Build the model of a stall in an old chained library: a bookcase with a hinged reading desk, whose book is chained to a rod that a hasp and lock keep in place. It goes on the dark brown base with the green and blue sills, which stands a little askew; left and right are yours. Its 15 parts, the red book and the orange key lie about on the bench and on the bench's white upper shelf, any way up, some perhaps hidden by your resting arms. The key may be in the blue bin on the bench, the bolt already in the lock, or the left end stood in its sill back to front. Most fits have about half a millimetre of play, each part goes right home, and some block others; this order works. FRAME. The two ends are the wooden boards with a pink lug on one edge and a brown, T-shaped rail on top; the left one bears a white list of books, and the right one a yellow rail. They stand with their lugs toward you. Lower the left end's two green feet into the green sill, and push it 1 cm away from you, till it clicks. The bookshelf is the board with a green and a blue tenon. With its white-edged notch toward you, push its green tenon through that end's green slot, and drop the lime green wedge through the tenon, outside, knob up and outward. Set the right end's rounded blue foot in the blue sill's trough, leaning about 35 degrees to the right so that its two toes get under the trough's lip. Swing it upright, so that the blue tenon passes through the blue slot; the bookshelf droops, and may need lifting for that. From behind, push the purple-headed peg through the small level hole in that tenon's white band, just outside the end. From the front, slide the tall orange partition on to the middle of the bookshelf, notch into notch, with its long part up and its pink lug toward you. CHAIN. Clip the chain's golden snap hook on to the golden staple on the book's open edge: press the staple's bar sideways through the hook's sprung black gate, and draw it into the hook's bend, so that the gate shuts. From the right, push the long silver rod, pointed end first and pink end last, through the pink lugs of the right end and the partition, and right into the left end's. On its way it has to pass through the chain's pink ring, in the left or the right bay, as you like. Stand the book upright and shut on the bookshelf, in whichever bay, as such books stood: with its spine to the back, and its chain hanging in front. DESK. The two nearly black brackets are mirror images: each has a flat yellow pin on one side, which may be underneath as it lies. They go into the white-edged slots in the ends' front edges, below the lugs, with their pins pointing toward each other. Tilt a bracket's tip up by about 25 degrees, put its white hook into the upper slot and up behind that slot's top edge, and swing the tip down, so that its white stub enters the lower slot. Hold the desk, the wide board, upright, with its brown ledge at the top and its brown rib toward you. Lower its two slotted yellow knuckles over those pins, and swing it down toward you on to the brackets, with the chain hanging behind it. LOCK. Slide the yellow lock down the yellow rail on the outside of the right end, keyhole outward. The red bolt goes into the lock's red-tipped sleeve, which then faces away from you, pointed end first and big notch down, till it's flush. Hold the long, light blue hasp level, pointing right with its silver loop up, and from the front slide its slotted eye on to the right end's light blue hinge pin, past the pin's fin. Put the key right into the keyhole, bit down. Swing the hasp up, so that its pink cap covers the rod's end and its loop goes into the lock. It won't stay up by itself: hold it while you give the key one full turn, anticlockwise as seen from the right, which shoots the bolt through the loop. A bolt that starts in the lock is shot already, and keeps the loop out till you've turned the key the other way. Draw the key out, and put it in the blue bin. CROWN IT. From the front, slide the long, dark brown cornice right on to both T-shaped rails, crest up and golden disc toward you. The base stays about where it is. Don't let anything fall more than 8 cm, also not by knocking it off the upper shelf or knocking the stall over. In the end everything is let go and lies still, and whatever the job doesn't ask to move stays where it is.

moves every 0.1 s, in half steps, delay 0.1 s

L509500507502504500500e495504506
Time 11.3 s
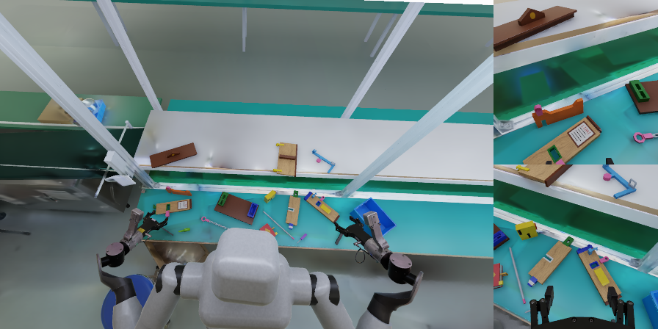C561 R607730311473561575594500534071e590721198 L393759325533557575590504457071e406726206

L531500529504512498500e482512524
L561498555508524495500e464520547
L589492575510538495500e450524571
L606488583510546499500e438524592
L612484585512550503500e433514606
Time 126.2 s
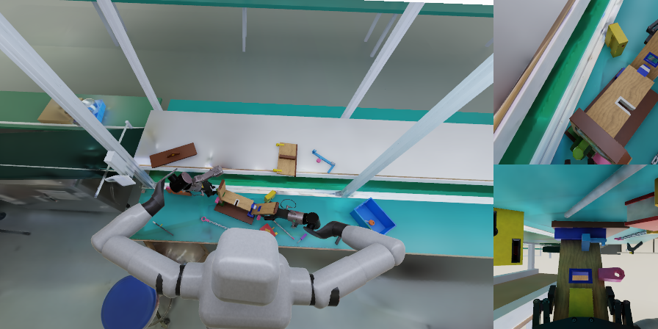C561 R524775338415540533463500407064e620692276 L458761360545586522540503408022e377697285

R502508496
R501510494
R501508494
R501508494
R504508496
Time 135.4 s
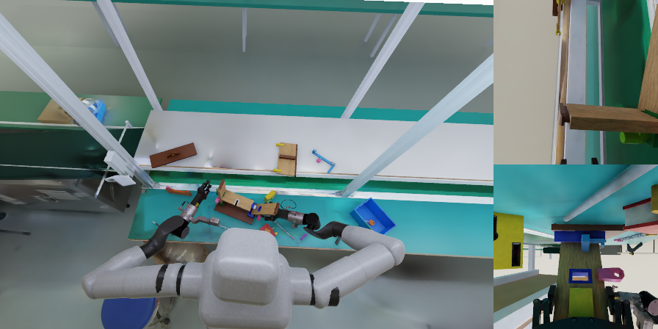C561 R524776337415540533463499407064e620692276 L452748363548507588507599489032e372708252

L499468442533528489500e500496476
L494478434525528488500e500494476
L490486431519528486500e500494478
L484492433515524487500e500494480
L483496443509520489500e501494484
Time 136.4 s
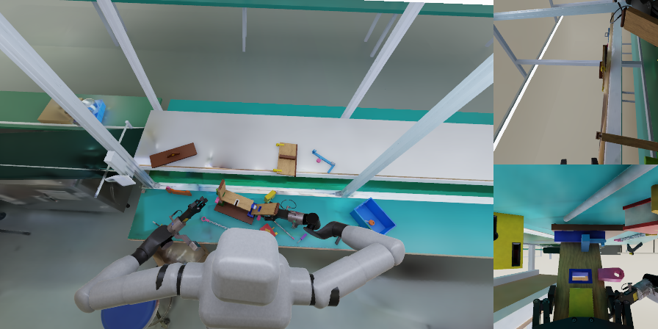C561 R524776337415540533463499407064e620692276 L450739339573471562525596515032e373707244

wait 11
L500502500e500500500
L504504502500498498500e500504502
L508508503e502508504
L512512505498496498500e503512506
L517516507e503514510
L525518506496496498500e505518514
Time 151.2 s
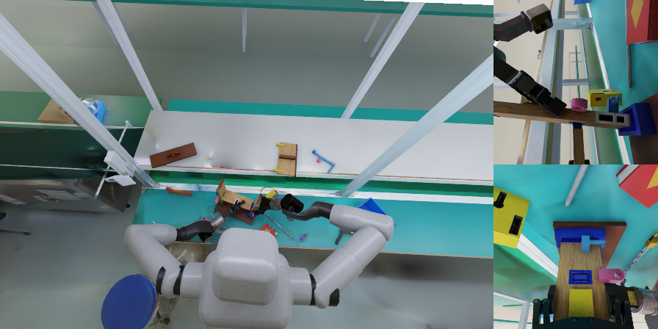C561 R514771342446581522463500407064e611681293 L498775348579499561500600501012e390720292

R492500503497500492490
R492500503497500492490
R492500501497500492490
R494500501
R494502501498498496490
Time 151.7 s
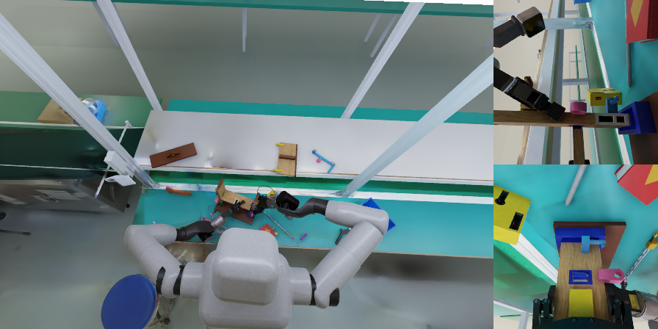C561 R512771342451585520463500407064e607680297 L497775348579499561500600501012e390720292

R494502501497500494490
R494500501497500494490
R496500500497500494490
R496502500497500494490
R494502501497500494490
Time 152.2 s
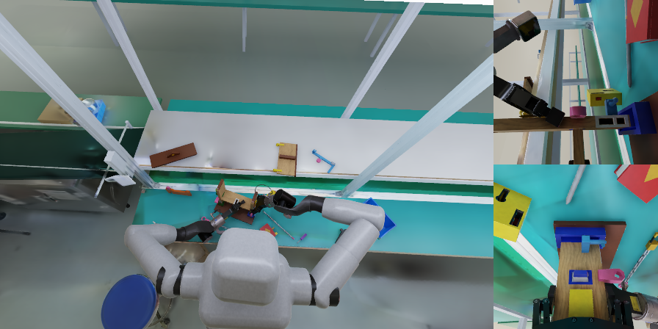C561 R511771343455588518463500407064e604679299 L497775348579499561500600501012e390720292

R494500501497500494490
R494500501497500494490
R494500501
R494500501
R496500500
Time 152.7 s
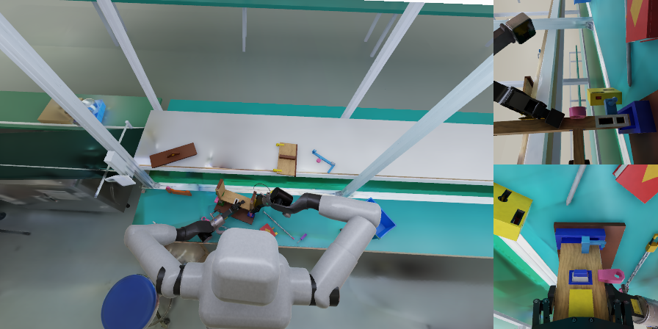C561 R510771343459590516463500407064e602678302 L497775348579499561500600501012e390720292

R496500500
R496500500
R496500500
R496500500
R496500500
R496500500
R496500500
R496500500
R496500500
R496500500
R496500500
R496500500 L500500500500500500514
R496500500 L500500500500500500509
R496500500 L500500500500500500506
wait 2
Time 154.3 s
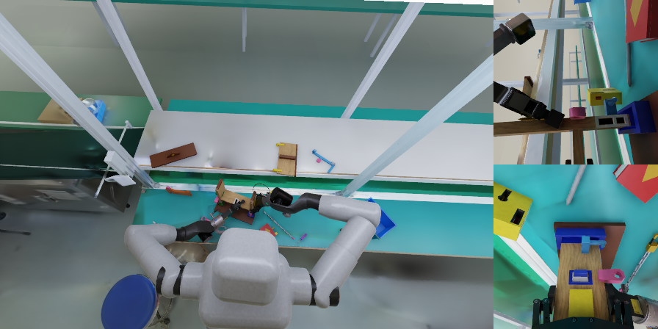C561 R510771343459590516463500407064e602678302 L497775348579499561500600501020e390720292

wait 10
R498500500500500500514
R500500500500500500506
R500500500500500500505
R496494504
R496494504
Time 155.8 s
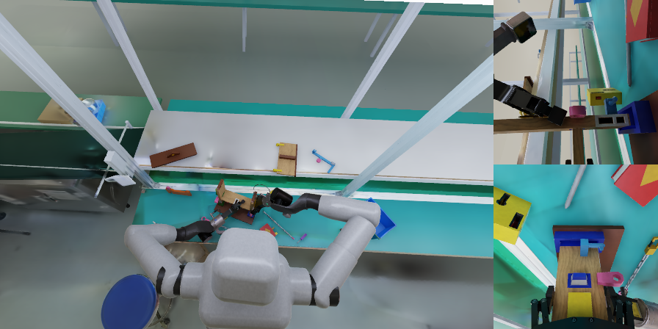C561 R511772343460590516463500407069e601678302 L497775348579499561500600501020e390720292

R496494504
R498496502
R498496502
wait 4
L485500489e491494491
L459500467e474484476
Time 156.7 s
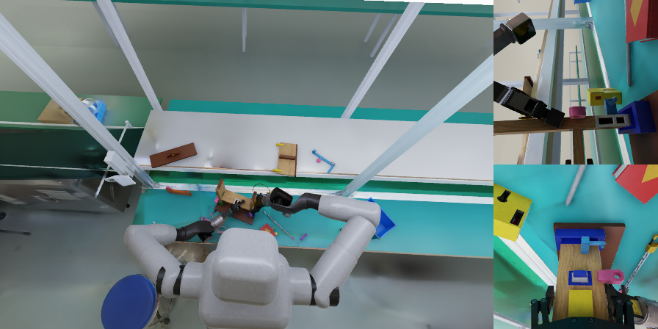C561 R510771343460590516463500407069e601678302 L497775348579499561501600501020e390720292

L451504462e470480473
L470506479e482490483
L492502495
hold
hold
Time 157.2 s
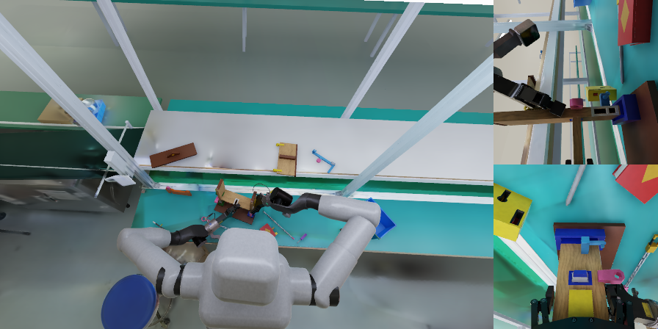C561 R510771343459590516463500407069e602678302 L491775343579499561500600501020e386718288

hold
R506490497
R510478495
R512474497
R512476497
R512476497
R512474495
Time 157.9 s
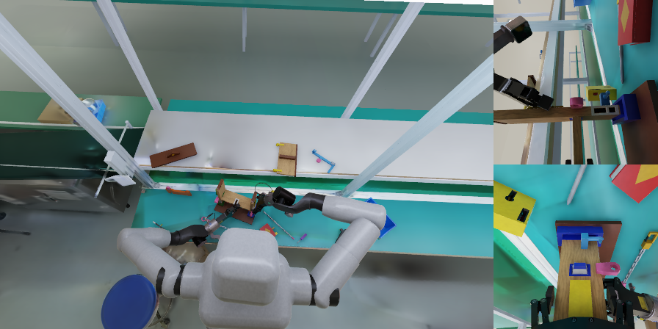C561 R513766342460590516463500407069e604675299 L490775343579499561500600501020e386718288

R512472495
R512476497
R506488499
R502496500
hold
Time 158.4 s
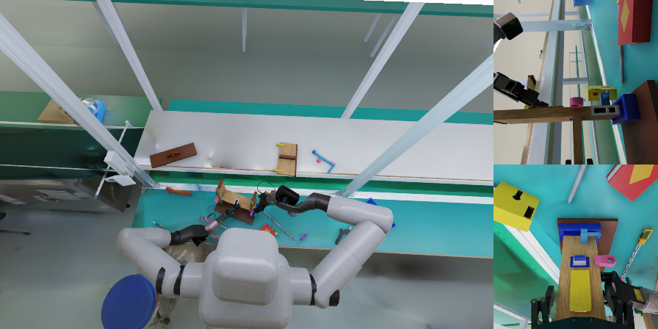C561 R515761341459590516463500407069e606673296 L490775343579499561500600501020e386718288

hold
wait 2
R502500500500500500465
R502500500500500500465
R500502500500500500477
R500502500500500500494
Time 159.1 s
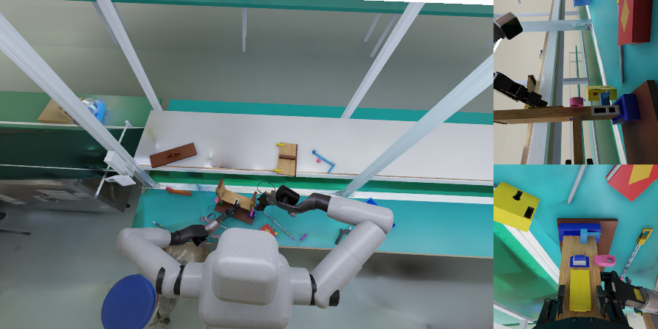C561 R515761341459590516463500407038e607673296 L490775343579499561500600501020e386718288

hold
hold
R512504495492508503500e509506491
R543510482474526506500e530522471
R575516467455546512500e549538444
R590516452443556517500e560544423
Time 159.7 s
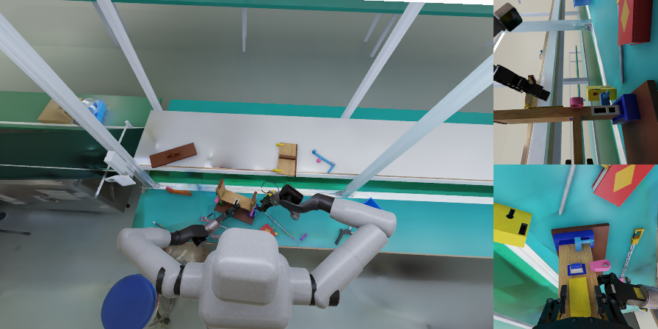C561 R521762338458590509451486414035e610676292 L490775343579499561500600501020e386718288

R589508444442556521500e556542411
R574500449452548520500e545532418
R549498468469532513500e527518443
R521500488488512505500e510506477
R504500500
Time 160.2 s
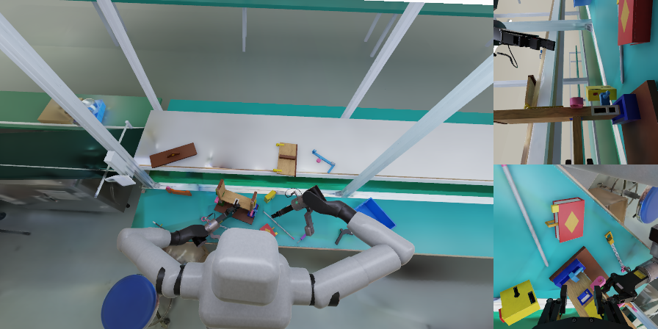C561 R538763326446584492430449450035e621683275 L490775343579499561500600501020e386718288

hold
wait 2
R498500502e500502498
R494502505502504502500e500506498
R487506509504506504500e502512498
R481508512506508503500e502518496
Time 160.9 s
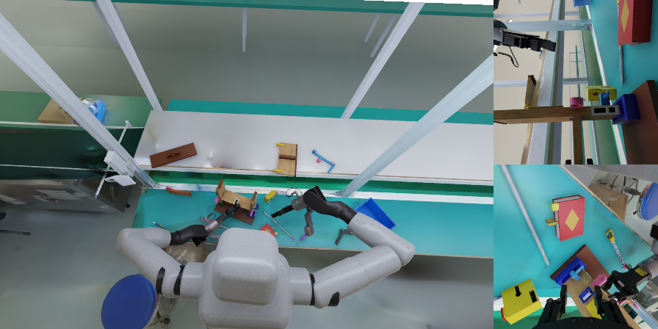C561 R537763328445583494429449451035e621685274 L490775343579499561500600501020e386718288

R475510516506512505500e502524496
R476510520507516507500e501530492
R478512522507520507500e503534488
R482514524506524505500e503536484
R488518525505528506500e502538482
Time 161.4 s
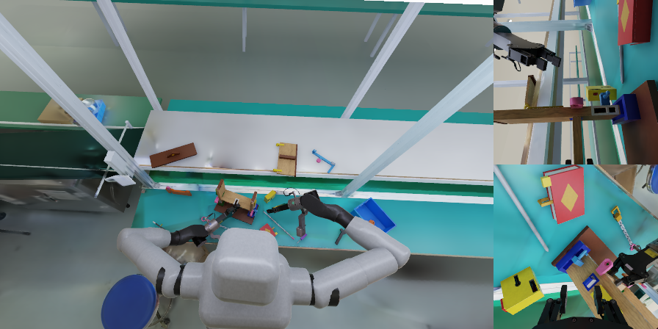C561 R532766334441580509425449458035e621691272 L490775343579499561500600501020e386718288

R498520524502532504500e502540476
R510522521498538502500e502538472
R521526516496542500500e503536468
R537532509492544497500e503534464
R548536498488544495500e503530460
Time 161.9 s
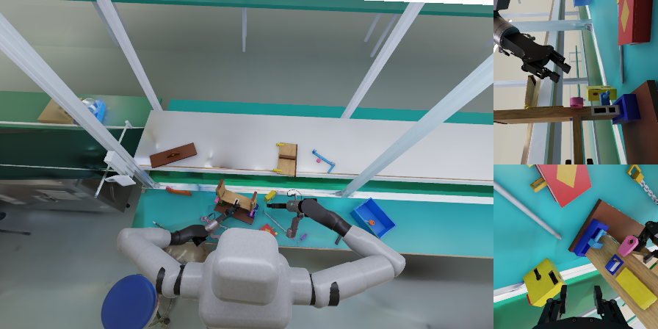C561 R534771342447580530415449485035e622700266 L490775343579499561500600501020e386718288

R559540489485546493500e502526458
R568544476481546490500e502520456
R575546459477546488500e502516456
R576544447473544486500e502512456
R576542433471542486500e502506458
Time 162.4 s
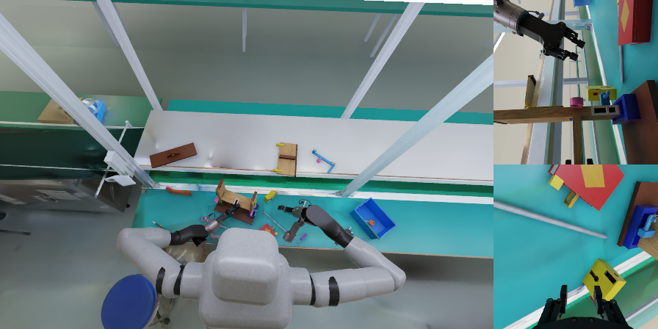C561 R552781337470589535414459531035e622706256 L490775343579499561500600501020e386718288

R572536427471538486500e502502458
R567532420469534487500e501498462
R559526419471532486500e501496466
R553520419473528486500e501494470
R543512422473524488500e502492474
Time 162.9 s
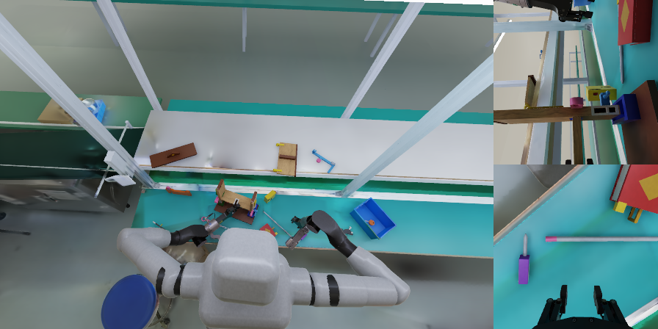C561 R570789318491598516427483566035e623706246 L490775343579499561500600501020e386718288

R536508431477520490500e502492478
R527504445481514494500e500492482
R518502458486510495500e501494486
R512500477494506497500e501496492
R503500490e500496496
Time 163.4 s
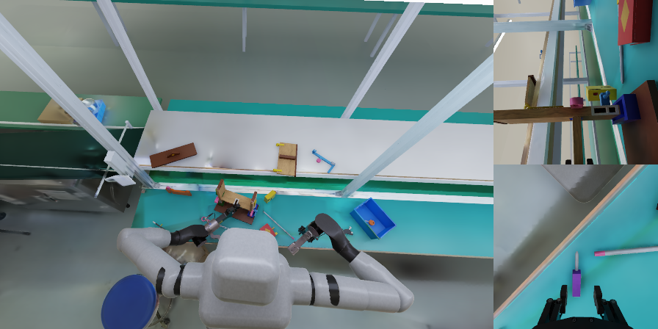C561 R577790304499600500436500577035e623705242 L490775343579499561500600501020e386718288

R502500496
hold
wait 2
R500506498
R500512500
R500516498
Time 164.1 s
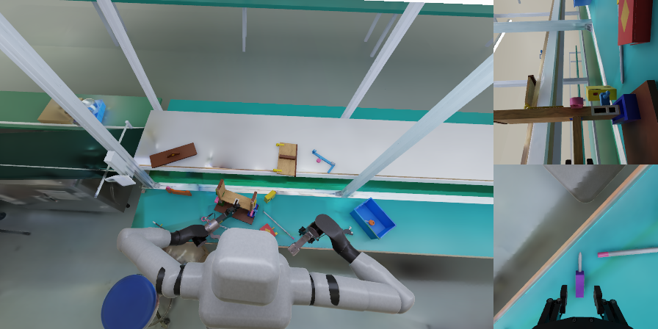C561 R578791304500600500437500577035e623704242 L490775343579499561500600501020e386718288

R498516498e506484518
R498514500e508478521
R506510501
R502508502
R500508500
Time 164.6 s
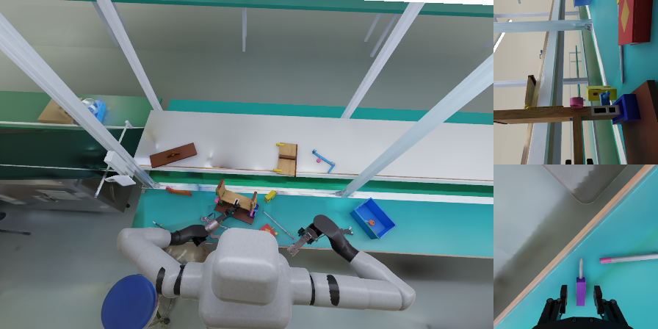C561 R577794303500600499437500578035e624703244 L490775343579499561500600501020e386718288

R500508500e503492512
R500508500e503488516
R504506502
R502506502
R500506502
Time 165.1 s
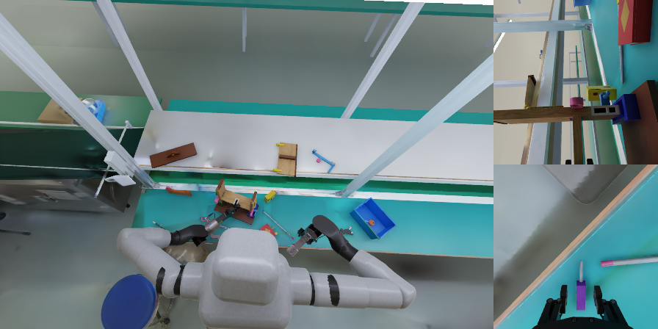C561 R578796303499600499437500578035e624702245 L490775343579499561500600501020e386718288

R500508500
R500508500e501494512
R500506500e503492512
R502504502
R500506502
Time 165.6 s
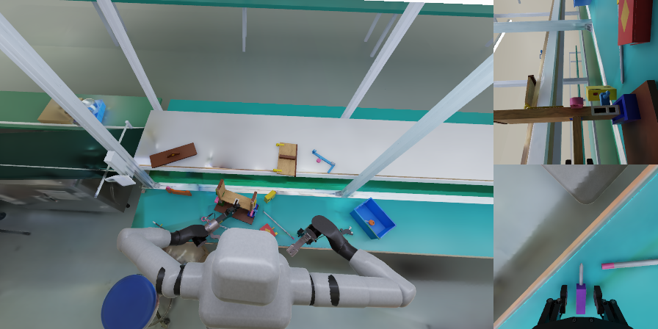C561 R577798303499600499437500577035e624702246 L490775343579499561500600501020e386718288

R500506502
R500506500
R500506500
R500506500
Re501494510
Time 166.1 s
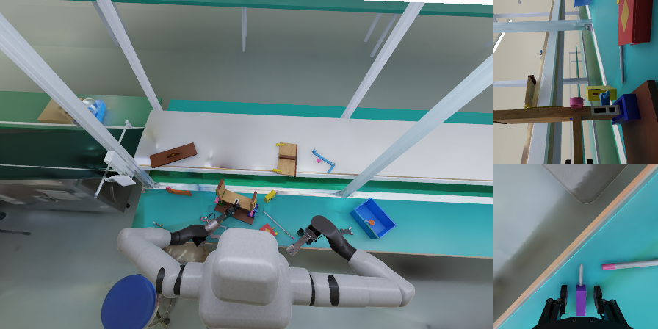C561 R578799303500600499437500578035e624702246 L490775343579499561500600501020e386718288

Re503492510
hold
hold
hold
hold
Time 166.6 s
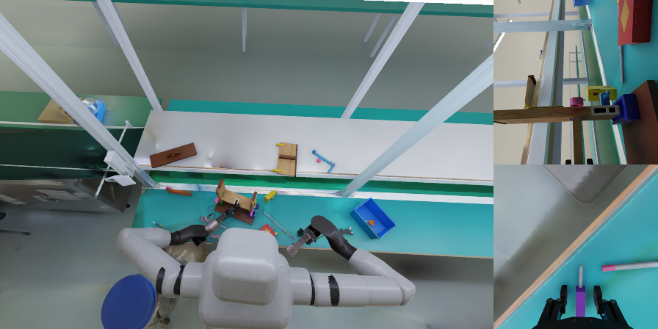C561 R577799303499600499437500577035e624702247 L490775343579499561500600501020e386718288

R500502500498500500465
R500504500498500500465
R498504500500500500479
R498502498500500500489
R498502498500500500489
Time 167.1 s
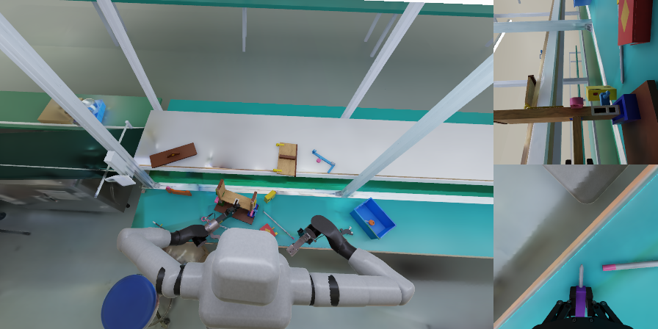C561 R578800304500600499437501578012e624702247 L490775343579499561500600501020e386718288

R498502498500498500489
hold
hold
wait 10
R500490498
R500478498
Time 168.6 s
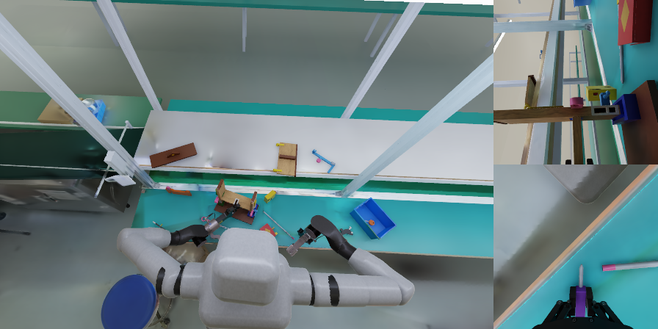C561 R577799303500600499437501577012e624702247 L490775343579499561500600501020e386718288

R502470500
R503468506
R503468506
R503478506
R502490504
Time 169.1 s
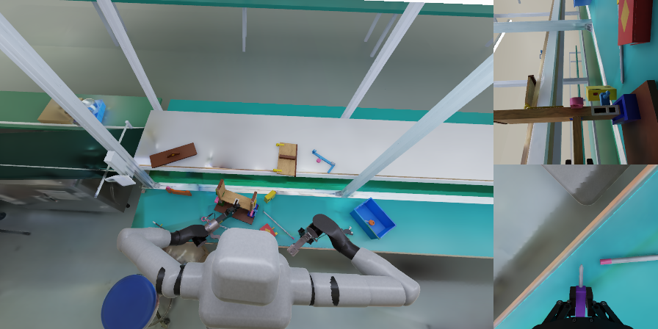C561 R577793303499600498436501577013e625698247 L490775343579499561500600501020e386718288

R502496502
R502498502
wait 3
R500498504e500500500
R495500510504500502490e500500500
R490504521508498505490e500502498
R484506529513494509490e500504498
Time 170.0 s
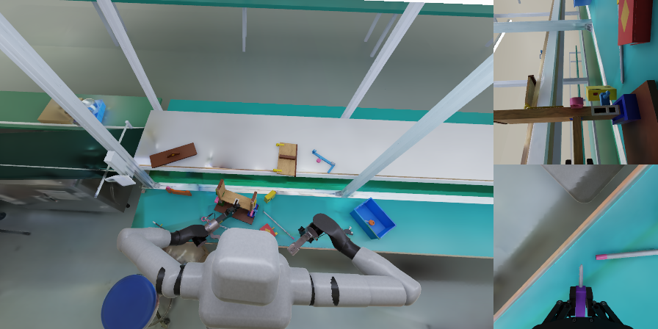C561 R577792305498600501436498577013e625697248 L490775343579499561500600501020e386718288

R479506538517492511490e500504498
R476504544519492512490e498506500
R470502551521490514490e498508500
R465500555525488516490e498510500
R457496554528486518490e498510498
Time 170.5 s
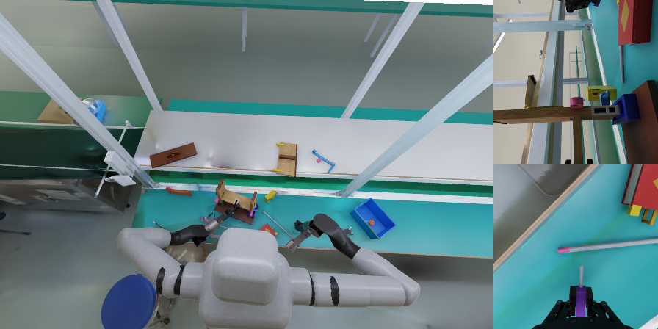C561 R570793318486597519431476569013e625698247 L490775343579499561500600501020e386718288

R452492550526484520490e498510498
R446484551528484524490e498510498
R444478547528482526490e498510498
R439474535526480526490e498510498
R438468529527480528490e498512498
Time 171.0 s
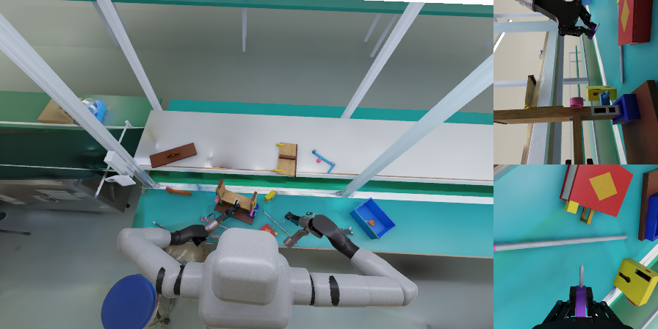C561 R556788332462583540431445547012e624700247 L490775343579499561500600501020e386718288

R435464518525478530490e498512496
R437460510525478530490e498512498
R438456499523476530490e498512498
R441456487519476530490e496512498
R446454479517476533490e496512496
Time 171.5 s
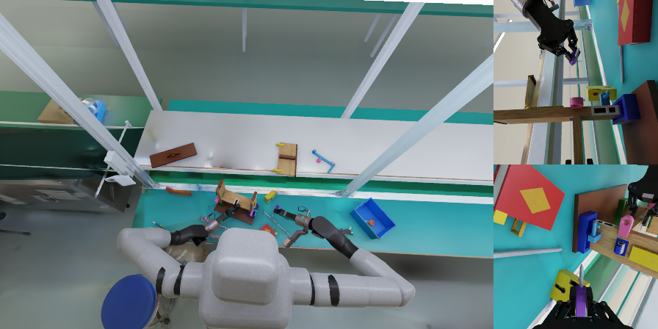C561 R538775335432557546443419516012e624703246 L490775343579499561500600501020e386718288

R449452468515476533490e496512496
R457452462511476533490e498512496
R464450457509476531490e496510496
R472452456509478531490e498510496
R478452456507480532490e496510496
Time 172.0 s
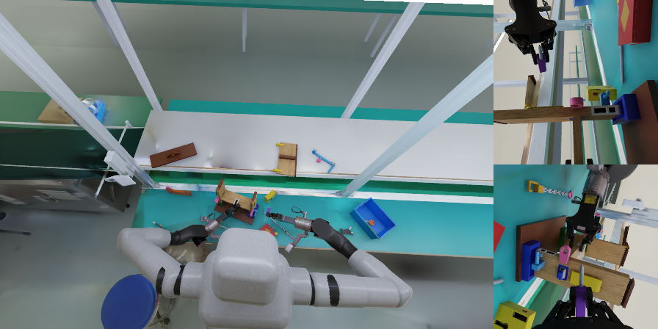C561 R526761326409527532470405494012e623705246 L490775343579499561500600501020e386718288

R484458453502482528490e498510496
R490460455500482526490e498508496
R496460458500484526490e498510496
R499464464500486524490e498508496
R501470466498486520490e498508498
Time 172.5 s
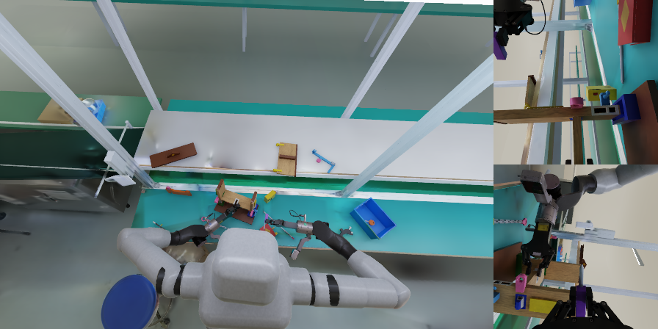C561 R523748315401501517497401488012e622707245 L490775343579499561500600501020e386718288

R503474470497488516490e498506498
R504478478497492514490e498506498
R504482482499494512490e498506498
R505488488499496510490e498504498
R503494494499498506490e498504500
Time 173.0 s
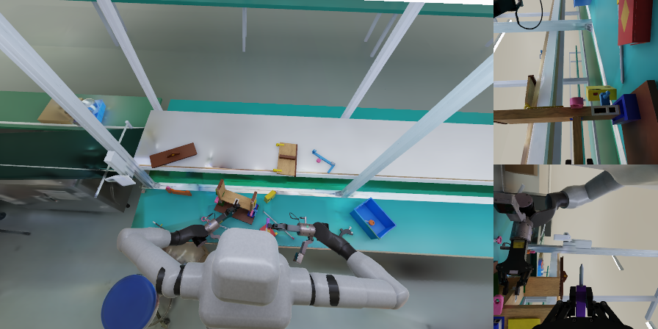C561 R524741308401487508512401490013e622709244 L490775343579499561500600501020e386718288

R500502496e500502500
hold
hold
hold
hold
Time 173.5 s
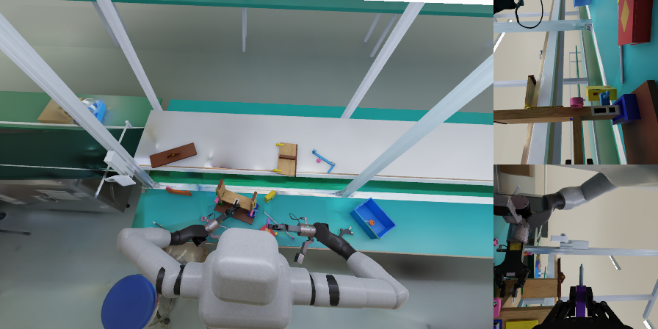C561 R524741308401485508514401490013e621710245 L490775343579499561500600501020e386718288

R501510512500502498490e496508502
R506532546501510494490e487532507
R512562587501518492490e473564514
R511582622499524490490e456588528
R502594638495528490490e441596541
R490594639491526493490e428594554
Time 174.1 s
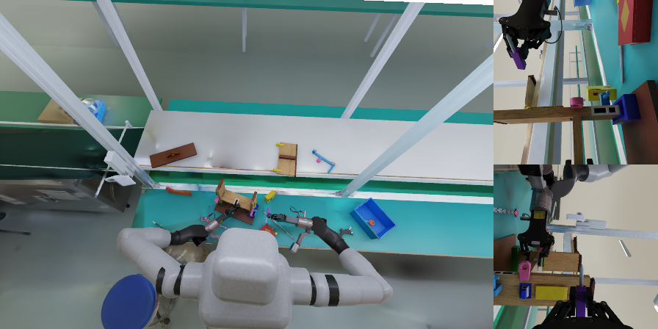C561 R526756327403493522505401490013e615722249 L490775343579499561500600501020e386718288

R475588627490520495490e423584563
R461572610490514497490e423566565
R459554582490508497490e437546556
R470530549492504499490e459524536
R488510519e483510514
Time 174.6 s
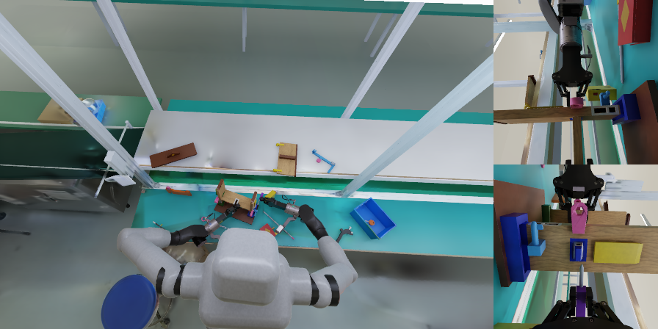C561 R519775354406500535499400499013e598740262 L490775343579499561500600501020e386718288

R498502504
hold
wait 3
R496500500
R492500499
R492500499
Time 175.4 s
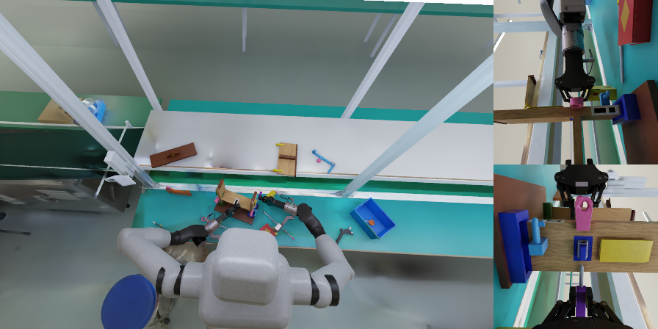C561 R518776355407501536499400500013e596741263 L490775343579499561500600501020e386718288

R496498498
R498500496
R497500494
R499500494
R499500494e510492501
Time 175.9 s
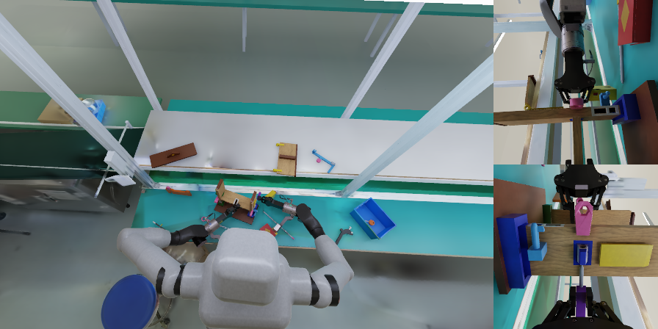C561 R517776355407501536499400500013e596741263 L490775343579499561500600501020e386718288

R499500494e510492501
R497502492
R497500494
R499500494
R499502494
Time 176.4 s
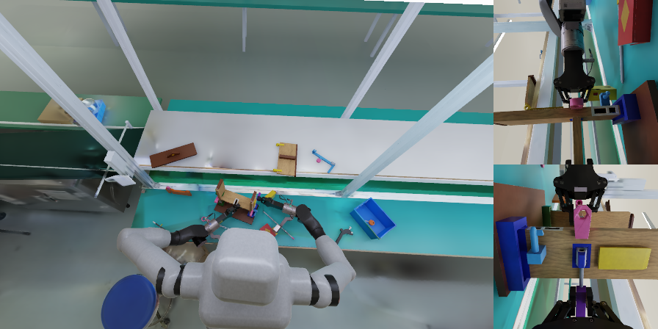C561 R517776354407500536500400500013e597740263 L490775343579499561500600501020e386718288

R499502492
R497502492
R499502494
R499502494
R499500494
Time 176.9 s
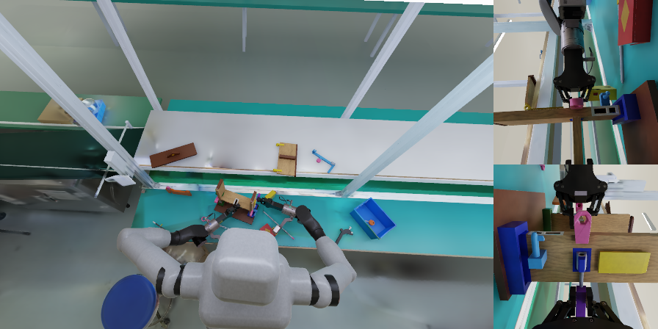C561 R516776352407500536499400500013e598740262 L490775343579499561500600501020e386718288

R499500494
hold
hold
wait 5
R497500494
R495500490
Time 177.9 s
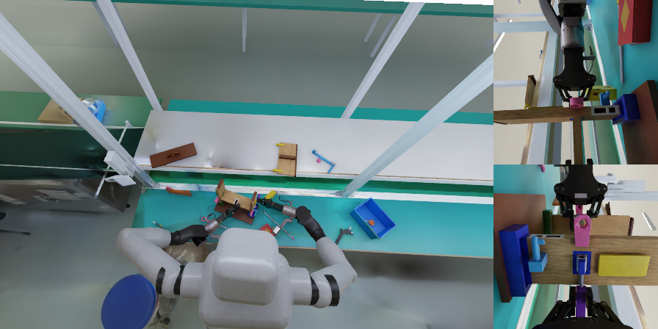C561 R516776351407501536499400500013e598740261 L490775343579499561500600501020e386718288

R495500488
R497500492
R497500492
R497500492
R497500492
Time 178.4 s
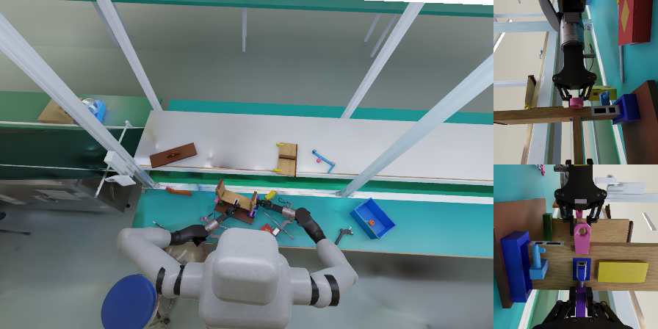C561 R515776349407501536499400500013e599740259 L490775343579499561500600501020e386718288

R497500494
R497500494502500500490
R497500494
R497500494
R497500494
